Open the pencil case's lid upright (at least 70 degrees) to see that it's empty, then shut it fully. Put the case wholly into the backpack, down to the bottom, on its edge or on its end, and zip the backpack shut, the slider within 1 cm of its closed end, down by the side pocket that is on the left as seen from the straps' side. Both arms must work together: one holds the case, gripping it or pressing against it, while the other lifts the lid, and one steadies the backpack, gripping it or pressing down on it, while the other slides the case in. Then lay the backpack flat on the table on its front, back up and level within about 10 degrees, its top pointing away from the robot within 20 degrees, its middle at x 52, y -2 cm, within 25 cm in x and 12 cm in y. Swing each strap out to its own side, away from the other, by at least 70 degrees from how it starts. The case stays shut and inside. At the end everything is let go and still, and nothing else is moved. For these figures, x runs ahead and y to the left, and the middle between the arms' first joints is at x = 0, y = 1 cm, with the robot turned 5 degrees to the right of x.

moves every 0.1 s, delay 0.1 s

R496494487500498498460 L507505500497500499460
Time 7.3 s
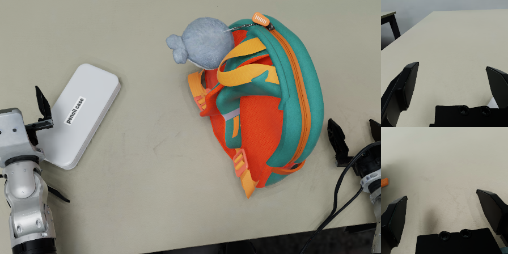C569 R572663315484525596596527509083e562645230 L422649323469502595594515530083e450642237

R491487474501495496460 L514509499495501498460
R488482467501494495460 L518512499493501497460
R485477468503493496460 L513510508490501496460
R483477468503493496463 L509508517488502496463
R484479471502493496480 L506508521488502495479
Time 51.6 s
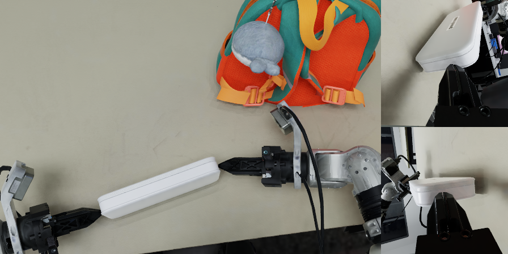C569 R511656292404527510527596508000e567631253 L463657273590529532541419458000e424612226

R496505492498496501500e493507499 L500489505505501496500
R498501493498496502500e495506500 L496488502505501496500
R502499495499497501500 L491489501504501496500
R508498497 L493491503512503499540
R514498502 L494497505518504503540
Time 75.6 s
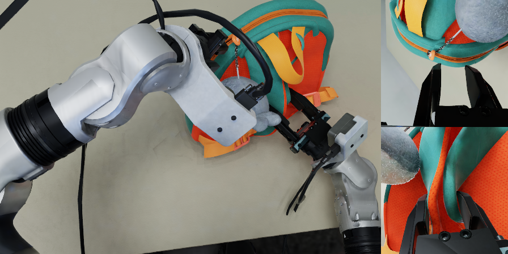C569 R531636316431478569572493570033e562643240 L509610318543576548435563457030e452587270

L506494508506501510500
L502497507504500506500
L503496506503500505500
L504495505503500504500
L504495504503500505500
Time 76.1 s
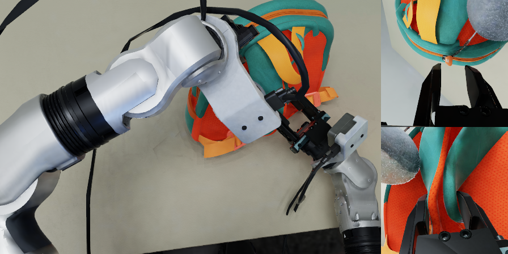C569 R531636316431478569572493570033e562643240 L514608320535577553425557465030e460583272

L503495504503499504500
L501497504502499503500
L498499504
L497499503
L498499503
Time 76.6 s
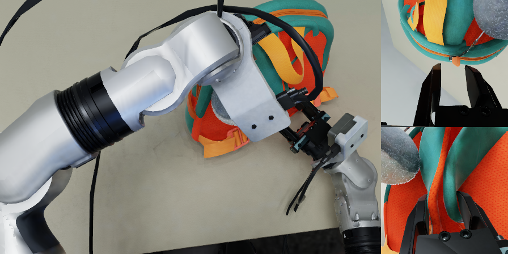C569 R531636316431478569572493570033e562643240 L516607320532577555422554468030e463582272

L498499503
L498499503
L499499501
hold
hold
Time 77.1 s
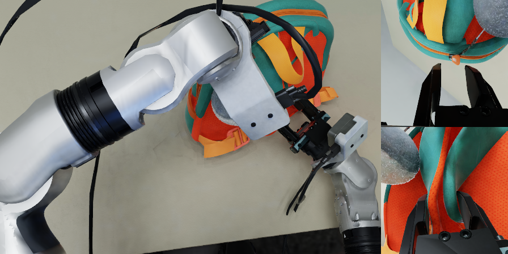C569 R531636316431478569572493570033e562643240 L515607321531577555423554467030e463582272

hold
L500504505501500499500
L500507508501500498500
L499510509
L500508508501501498500
L501507507501501498495
L502507506501501498495
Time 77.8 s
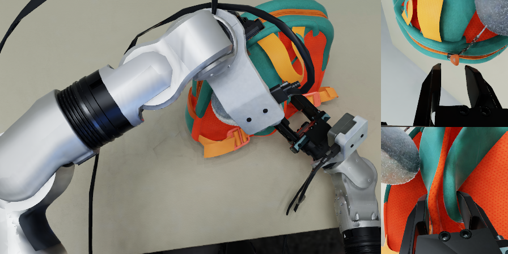C569 R531636316431478569572493570033e562643240 L514609324531577556423555467029e463583272

L501508506
L501507505
L502507504
L503506504
L502505503
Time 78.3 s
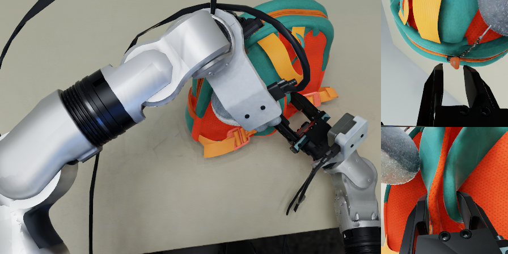C569 R531636316431478569572493570033e562643240 L515611326532576557424556468026e463585273

L501503502
L500503501500500498475
L501503500500500498475
L501502500500500499489
hold
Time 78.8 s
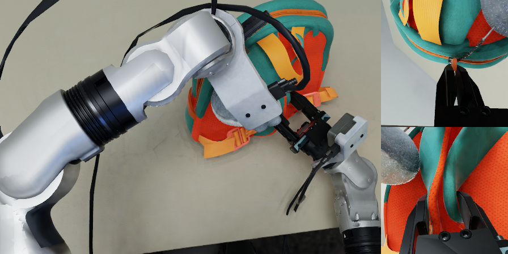C569 R531636316431478569571493570033e562643240 L515611326533575557424557468004e464585273

hold
hold
hold
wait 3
L495504498501500497497
L491506496502500494497
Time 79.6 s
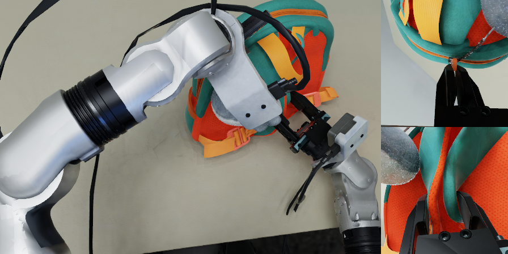C569 R531636316431478569572493569033e562643240 L515612326534575557425558469004e462586273

L484513490504500489497
L478519487506500485497
L477524485507500483497
L480526485508501483497
L484528487508501483497
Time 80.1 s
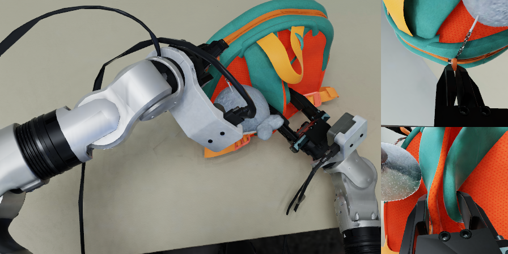C569 R531636316431479569572493569033e562643240 L506619322549560563440576475004e447594268

L487528488508501482497
L492527490509502481497
L495526491510502481497
R498500498 L496526493510501482497
R498500498 L497524495509501483497
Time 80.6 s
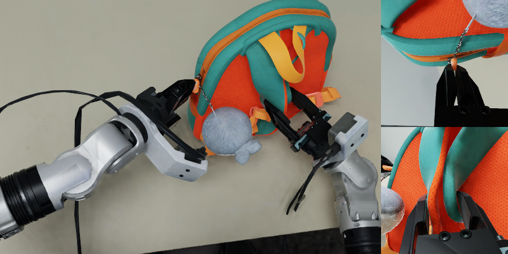C569 R531636316432479570573493568033e562643240 L500633318563535569465592485004e437608259

R498499499 L500515497507501489497
R498500499 L500512499506501490497
R498500499 L500512500506501490497
R498500499 L500514500505501490497
R498500499 L500510500504500493497
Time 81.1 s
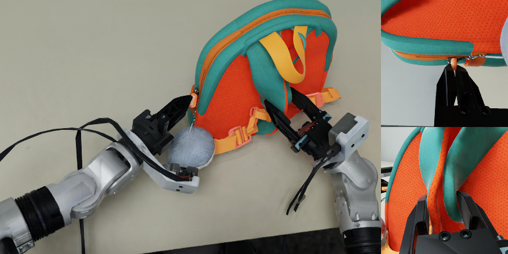C569 R531636316432478570573494568033e562643240 L499642316568515571484599494004e437617256

R498500499 L500507501503500495497
L499506501502500497497
L499507501
L499506502501499499497
L499507502
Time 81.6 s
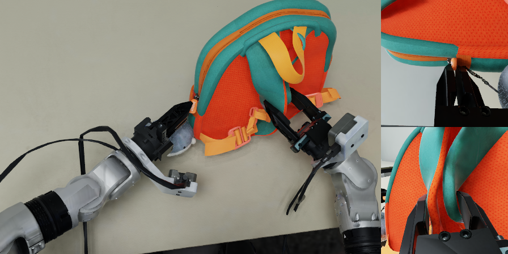C569 R531636316432478570572494569033e562643240 L500646316570508571491600498004e439621255

L500508502
L500507501
L500506500
L500505500
L500505500
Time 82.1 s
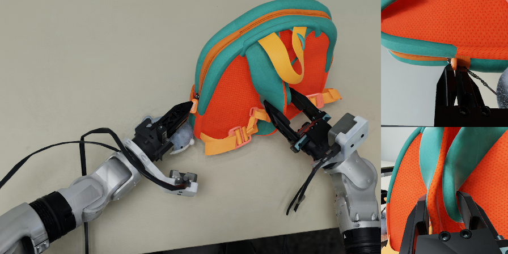C569 R531636316432479570573494569033e562643240 L500646316570505571493600500004e440623256

L500505500
L500504499
L500504499
L500504500
L499505500
R499499500500499499505 L499503500498499502517
L500501500498499502517
L500501500498500501512
R505499504500503500500 L502499498
R506499504500503500500 L494497491
R505499504 L486496484
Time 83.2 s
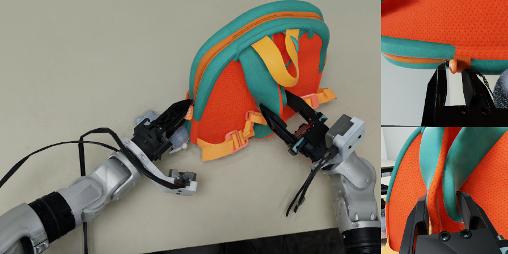C569 R529636315429479567569493572033e562643240 L498647316569508572491600499020e439622255

R505500503 L481494479
R504500502 L482489480
R502493503498502499500 L477486483502501498540
R500487505496501499500 L473484486502501498540
R497479493491502497500 L469483489501502498540
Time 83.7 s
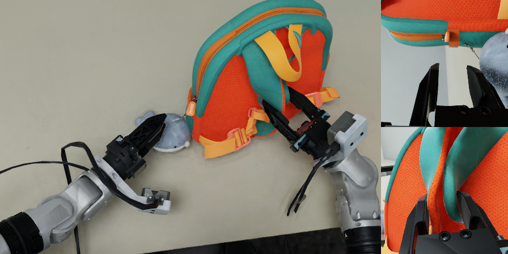C569 R531635316431480569571493570033e563642240 L487646309568509573489599497044e431617248

R494475480487502497500 L468483491500502498530
R492479479490501497500 L478488494500501498517
R490480475489501498500 L476489495500501498506
R494482470486504497500 L471488495
R496486473489503497500 L474490496
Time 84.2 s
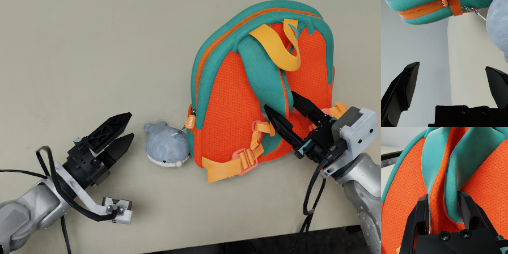C569 R530628309433498575575501567033e572637233 L474641305569508572490599499082e426609242

R494486472489503498500 L475490495
R497488471486505497500 L469489495
R498492476488504496500 L473490496
R496499479487502497500 L487494498
R499504482484504498500 L497497498
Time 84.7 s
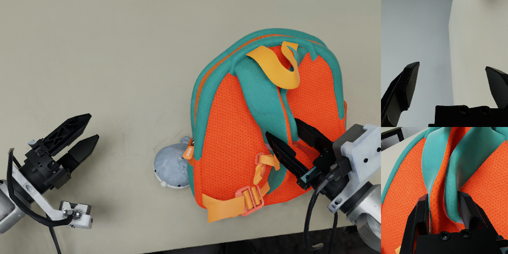C569 R528623297438517576578508562032e579629229 L462637303569508572490600498082e425603239

R499508497485504498500 L498499500
R496508512489502501500 L498499500
R497506530492503503500
R498510538490504502500
R499510531491503501500
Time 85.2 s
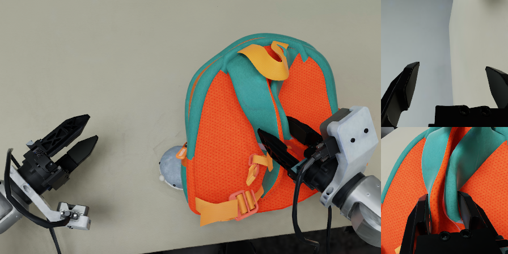C569 R525623300440529575580515558032e580624237 L462637303570508571491600498082e425603238

R499515531490504501500
R497516534489504501500
R498511532492503501500
R500515532490504500500
R499519535488504499500
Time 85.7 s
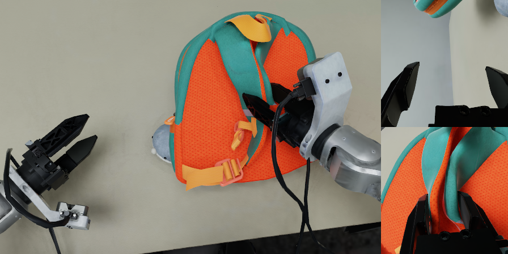C569 R521627314442538572581522554032e574622252 L462637303569508572491600499082e425603238

R499515531490503499500
R501518531489504498500
R501520530489504497500
R501520528489503497500
R502520523490503497500
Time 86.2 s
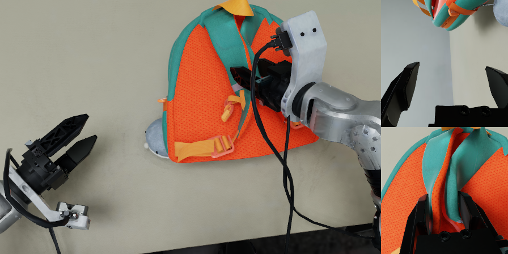C569 R518631327444548568583529548032e566619263 L462637303569507572491600499082e425603238

R503521519491503497500
R503521515491503497500
R504520512492502497500
R505519509492502496500
R505518507493502496500
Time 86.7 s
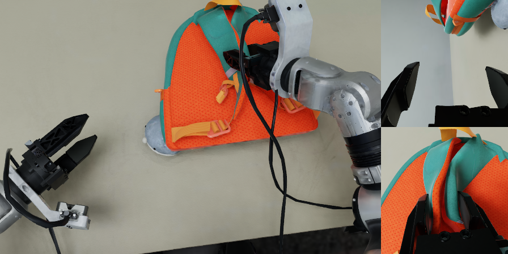C569 R516635335445554564584532544032e559615269 L462637303569507572491600499082e425603238

R505518505493502496500
R505518505493502496500
R505519504493502496500
R505519503494501496500
R505517501495501496500
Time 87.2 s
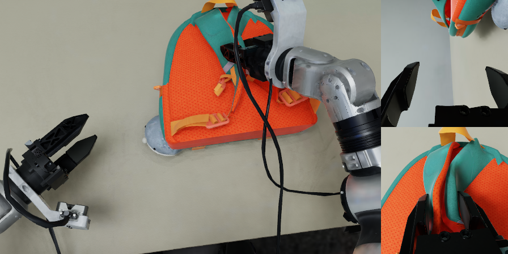C569 R515636338446557562584534542032e555613271 L462637303569507572491600499082e425603238

R506516498495501496500
R506515497495501496500
R506514496495501496500
R506514496495501496500
R506514496495500496500
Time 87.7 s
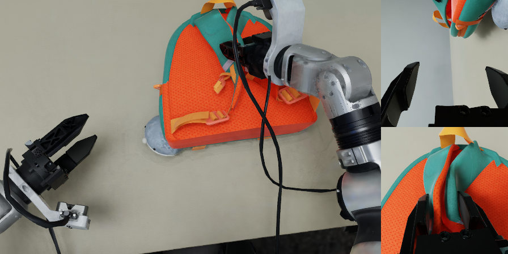C569 R515637339447557562585534541032e554612272 L462637303569507572491600499082e425603238

R506514496495500496500
R506514496496500496500
R505513496496501496500
R505512496496501497500
R505513496496501497500
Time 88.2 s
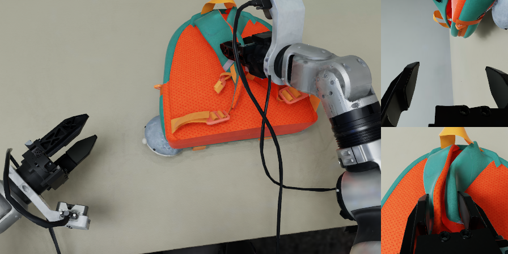C569 R515637339447558562585533541032e554612272 L462637303569507572491600499082e425603238

R504512496496501497500
R504512496496501497500
R504512496496500498518
R504512496496500498518
R504511496496500498511
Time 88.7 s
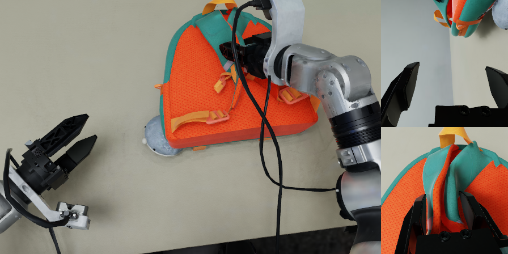C569 R516639339449560562586532540043e554612272 L462637303569507572491600499082e425603238

R501503499
hold
hold
hold
R503493495
R506488491
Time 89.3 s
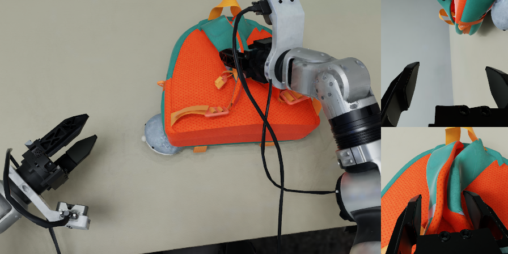C569 R517641338450562560586532539049e554612272 L462637303569507572491600499082e425603238

R507483488501499500500
R507479489
R505482489504496495500
R504487489506493490500
R502492493505494492500
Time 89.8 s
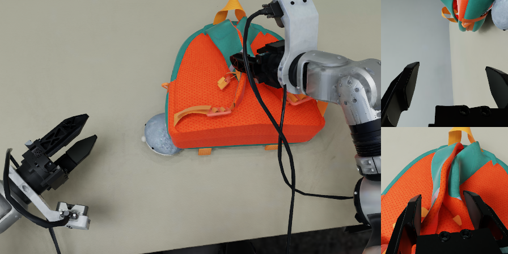C569 R521636333452564560587526542049e559612270 L462637303569507572491600499082e425603238

R502493494505495492500
R504494495504495491500
R505494494505495490500
R505494495505495490500
R506494494505495490500
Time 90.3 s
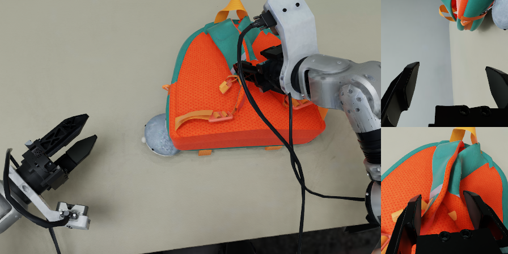C569 R522634330455567559585512551049e562610269 L462637303569507572491600499082e425603238

R506495494504495489500
R505497496503497492500
R504498498502499496500
R504499500
R503499500
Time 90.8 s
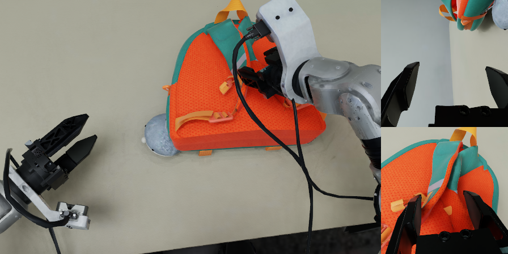C569 R523633328458568560582501557049e563608268 L462637303569507572491600499082e425603238

R504499501
R503499501
R503499501
R502499501
R502499501
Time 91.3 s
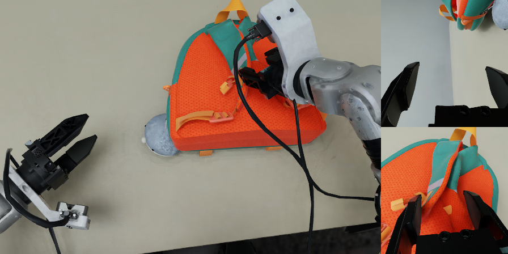C569 R523633328458568560582501557049e563608268 L462637303569507572491600499082e425603238

R502499501
hold
hold
hold
hold
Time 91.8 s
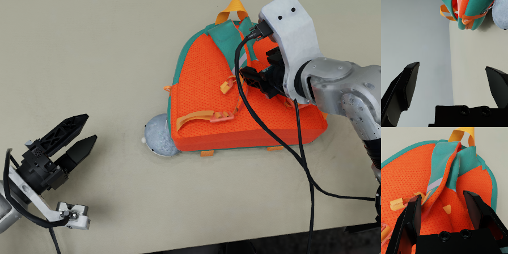C569 R524633328459568560583500556049e563609268 L462637303569507572491600499082e425603238

R498501498500502500460
R496502495500504500460
R493504491499505501465
R487503489499503502484
R486499492500503503500
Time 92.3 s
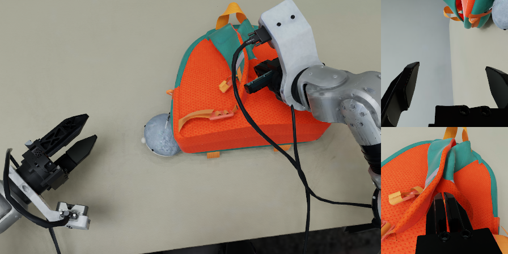C569 R525635327465570563586498550001e563611267 L462637303569507572491600499082e425603238

R487500493500503503500
R489507497500501503500
R490513501
R491514505
R490513506
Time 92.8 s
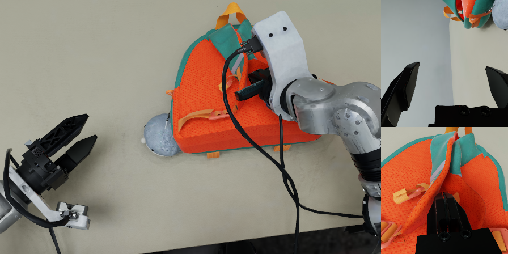C569 R523639325467569564589500546000e562615267 L462637303569507572491600499082e425603238

R486504506
R483497506
R480491506
R481489506
R478488506
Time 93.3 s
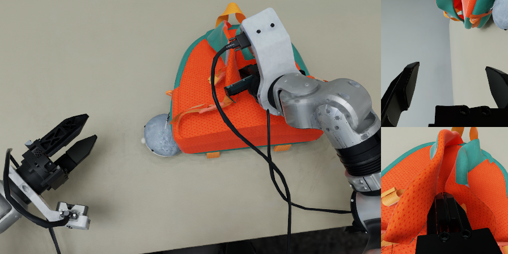C569 R519639329467569565589500546000e558615269 L462637303569507572491600499082e425603238

R475486506
R473486507
R473488508
R473491508
R472493509
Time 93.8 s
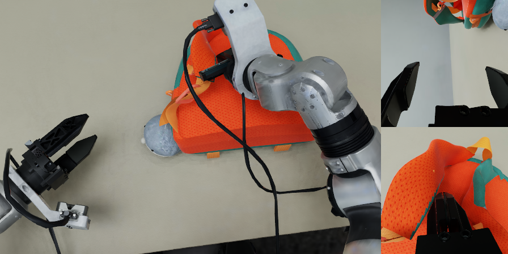C569 R509634332466569564588500547000e550611273 L462637303569507572491600499082e425603238

R471496509
R471498509
R472502508
R472503508
R473507508
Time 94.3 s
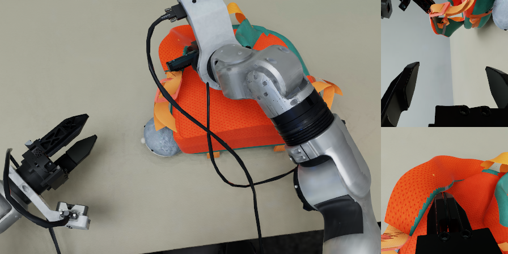C569 R498634335466569563589501546000e539607275 L462637303569507572491600499082e425603238

R474509507
R483505505
R491499503
R500484500
R504472496502498500500
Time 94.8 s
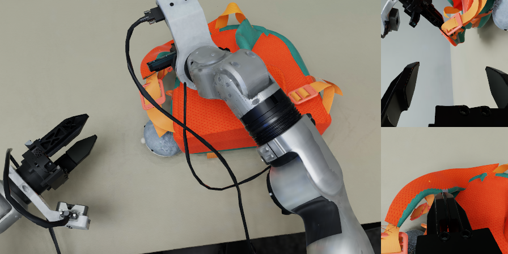C569 R492638337467570564589501545000e533606275 L462637303569507572491600499082e425603238

R512471491502497500500
R516477486501497501500
R520490483501496501500
R520498481500496501500
R517499484501496502500
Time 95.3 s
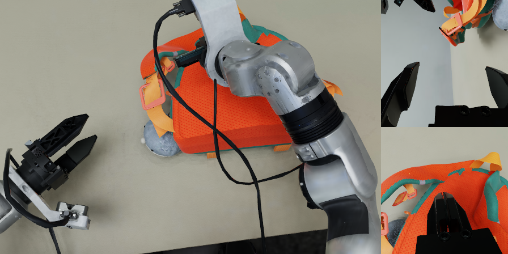C569 R504632334469570565590499544000e542607275 L462637303569507572491600499082e425603238

R505496488502495502500
R502496491502496502500
R503498491501496502500
R506499492500497502500
R503498493501497502500
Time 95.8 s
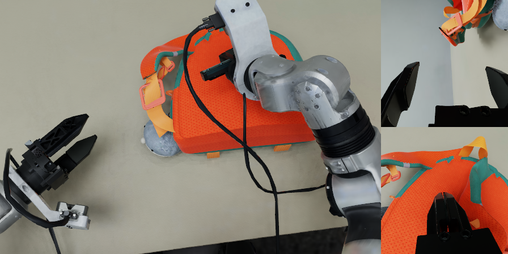C569 R512633331468569565589499545000e551611273 L462637303569507572491600499082e425603238

R500498493501497502500
R499498494500497502500
R499497494500497502500
R500498495500497502500
R500498494500497502500
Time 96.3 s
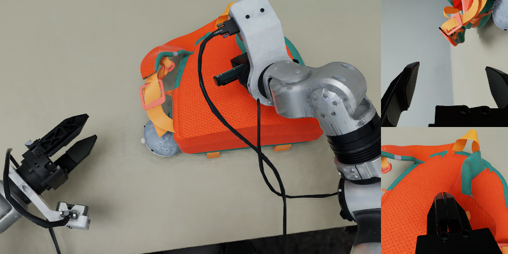C569 R516634329468569565589499545000e555613272 L462637303569507572491600499082e425603238

R497498496500498502500
R494497497500498502500
R493497498500498502500e502497500
R492498497500497502500
R492497498501497501500
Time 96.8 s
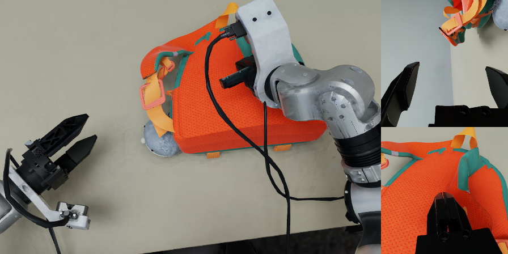C569 R518634328468569564589499545000e556613271 L462637303569507572491600499082e425603238

R491496498501497502500
R494496499
R496498499
R498499500
hold
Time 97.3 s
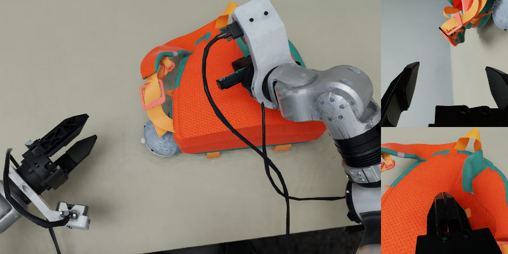C569 R516633328465568564588500547000e557612271 L462637303569507572491600499082e425603238

hold
hold
hold
R506510500501503500500
R511520501501506500500
R514525501502507500500
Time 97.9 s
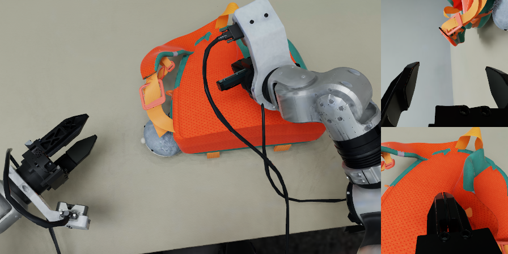C569 R516636327465569564588501547000e557613270 L462637303569507572491600499082e425603238

R516522504503508500500
R515514505503505499500
R514508505502503499500
R513505505
R514507504
